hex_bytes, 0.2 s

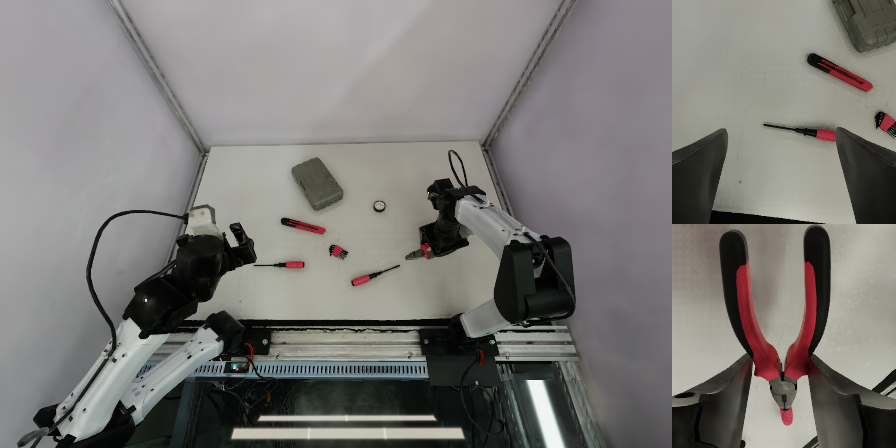R 255 781 368, 15 99 3, 31 -2 -95, 45. L -269 622 311, -7 47 88, 98 -14 15, 88. Camera 851, -2 86 51, 100 3 0

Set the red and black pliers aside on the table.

8E49368797B37FFB2CFFF800800800800800800000
